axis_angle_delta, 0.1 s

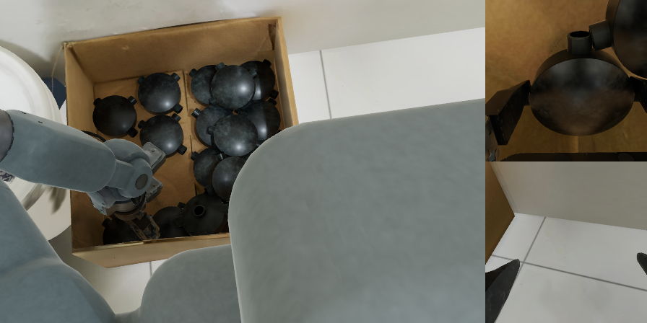R 309 -335 237, 79 21 -57, 26 -97 1, 101. L 227 271 39, -18 14 -97, -70 -71 3, 87. Camera 36 73 1245, 24 -3 -97, -14 -99 0

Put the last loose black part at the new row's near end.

left position: 0.1 0.1 0.0; rotation: -0.07 -0.16 -0.99 0.6; gripper: 6.8
